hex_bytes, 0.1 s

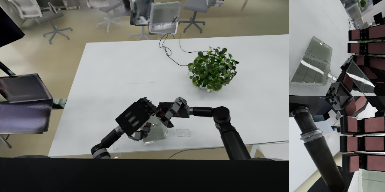R 66 682 301, -90 -43 -10, -42 90 -15, 0, tips -16 94 159, -22 83 114, -24 101 90, -22 121 67. L 18 695 334, 93 33 -14, -19 14 -97, 34, tips -24 -99 156, -24 -143 158, -38 -150 124, -39 -169 98. Base. Camera 933, -2 82 57, 100 2 0

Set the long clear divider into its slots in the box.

800800800800800800FFF800800800800800800800800800800800800800800800800800800BB0800800800800800800800800800800800800800800800
